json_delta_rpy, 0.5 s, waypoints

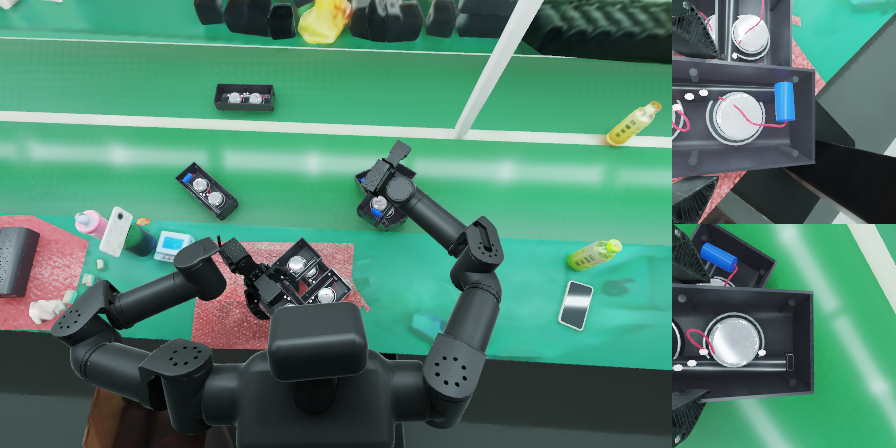R 586 -202 95, 28 -20 -94, -59 -81 -1, 92. L 199 118 168, -37 -35 -86, -69 72 1, 99. Camera 51 -47 1244, 34 2 -94, 0 -100 -2

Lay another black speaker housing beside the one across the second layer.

{"right": {"position": {"x": -5.1, "y": 2.1, "z": 25.5}, "rotation": {"roll": 0.1, "pitch": 0.0, "yaw": 0.2}, "grip": 0.48}, "left": {"position": {"x": 1.4, "y": -0.1, "z": 29.3}, "rotation": {"roll": 0.0, "pitch": -0.4, "yaw": 0.0}, "grip": 1.00}}
